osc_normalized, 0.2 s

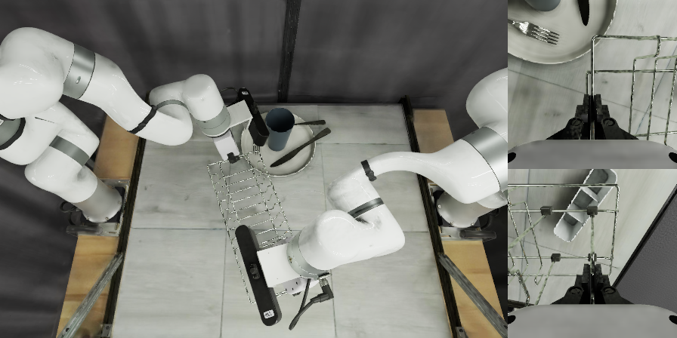R -228 17 233, -9 23 -97, -94 -34 1, 3. L 104 136 141, -8 -21 -97, -93 -34 15, 4. Camera -310 73 984, 41 0 -91, 1 -100 0

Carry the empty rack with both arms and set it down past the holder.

[-0.082, -0.282, 0.001, -0.009, -0.010, 0.016, 1.00, -0.085, -0.267, 0.003, -0.002, 0.000, 0.004, 1.00]
